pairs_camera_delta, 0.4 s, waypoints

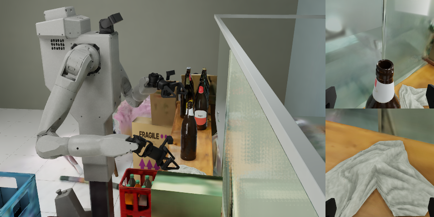R 57 259 1554, 83 45 34, 19 34 -92, 89. L 91 -76 1729, 69 41 -60, -71 24 -66, 89. Camera 867, 0 -94 -34

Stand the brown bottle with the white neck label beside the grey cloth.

done
